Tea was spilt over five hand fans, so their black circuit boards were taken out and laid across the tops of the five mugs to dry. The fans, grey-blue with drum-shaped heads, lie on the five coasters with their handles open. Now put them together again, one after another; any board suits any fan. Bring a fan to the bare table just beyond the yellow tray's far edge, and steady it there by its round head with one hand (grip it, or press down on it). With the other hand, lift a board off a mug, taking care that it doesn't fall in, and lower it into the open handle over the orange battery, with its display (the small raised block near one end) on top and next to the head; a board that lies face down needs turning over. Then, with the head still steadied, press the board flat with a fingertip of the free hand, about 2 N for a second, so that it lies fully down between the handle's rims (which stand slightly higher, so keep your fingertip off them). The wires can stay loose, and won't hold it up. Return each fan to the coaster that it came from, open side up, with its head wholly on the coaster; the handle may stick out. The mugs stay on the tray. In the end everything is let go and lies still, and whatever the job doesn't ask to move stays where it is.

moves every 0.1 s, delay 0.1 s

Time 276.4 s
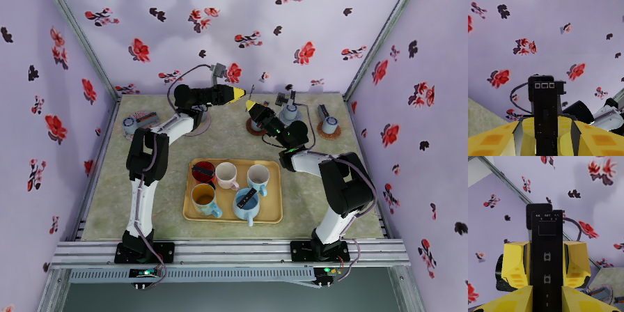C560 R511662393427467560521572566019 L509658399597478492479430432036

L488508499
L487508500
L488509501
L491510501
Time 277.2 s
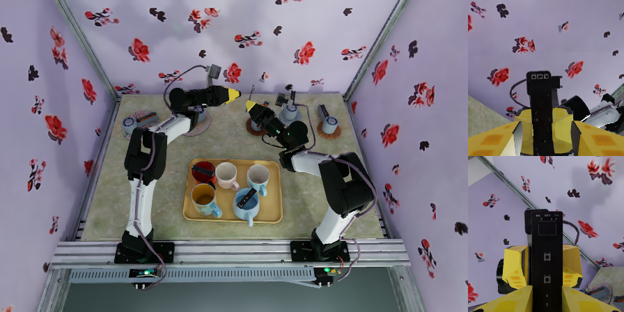C560 R511663393427467560522572566019 L505659398597478491478430432036

L497504502
L498502501
L500502500
L501502500
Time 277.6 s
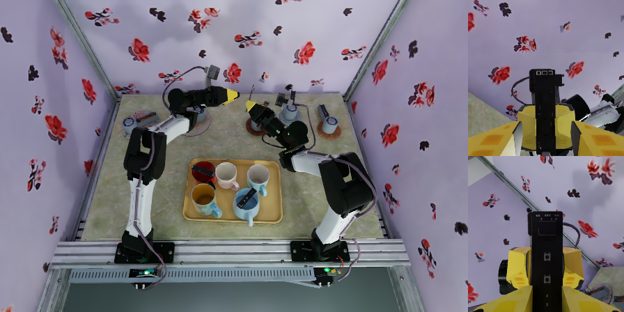C560 R511663393427467560522572566019 L504660398597479492479429433036

hold
hold
hold
L486498502503497501540
L472496505506494502540
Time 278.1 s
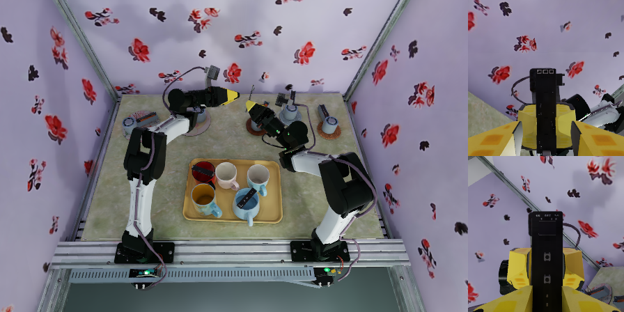C560 R511663393427467560522572566019 L504660398597479492479428434046

L459500506509491503537
L453496504513490503517
L455491498516491503509
L460487493519492504500
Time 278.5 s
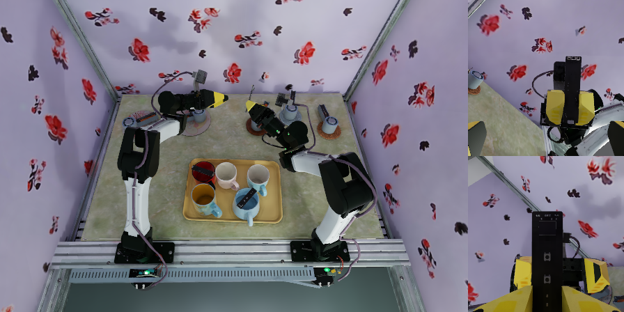C560 R511663393427467560522572566019 L491669404599483502489426434092

L462488491520492504500
L462491492520492505500
L473488493518494504500
L472490494517494505500
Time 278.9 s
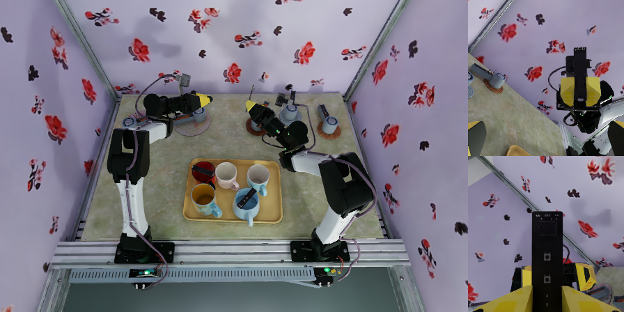C560 R511663393427467560522572566019 L478673405599487510498432427092

L471492494516494506500
L464496495516492507500
L472492497513494506500
L472494498512494506500
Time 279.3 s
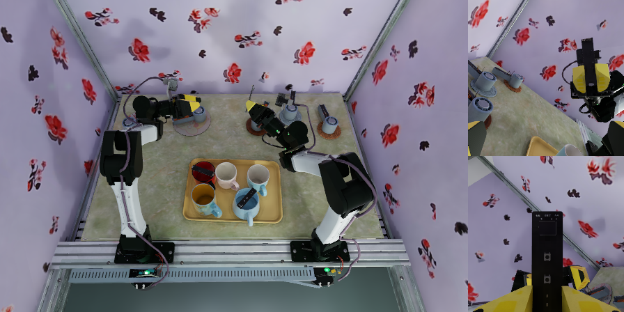C560 R511663393427467560522572566019 L468677406598491516507440421092

L472496498511493507500
L465500498511492508500
L472495498509494507500
L472496499509494508500
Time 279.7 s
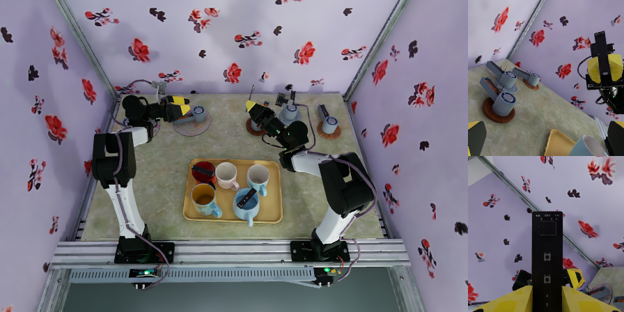C560 R511663393427467560522572566019 L458681407597495524518446418092

L472500498509494509500
L466503498509492510500
L460505499509490510500
L460507498508490511500
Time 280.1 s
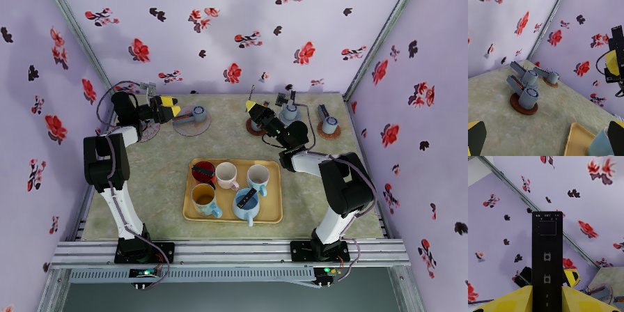C560 R511663393427467560522572566019 L447684410594500534530453417092

L462507498507491511500
L463508499507491512500
L463505502508490512500
L463503503509490513500
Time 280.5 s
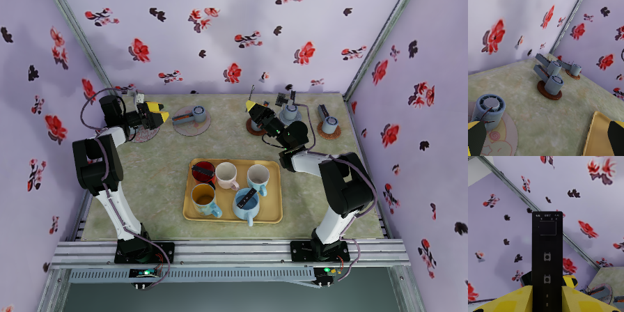C560 R511663393427467560522572566019 L433693410589508544543457421092

L473498503508493511500
L472500504508493511500
L470504505507493511500
L464510506506491511500
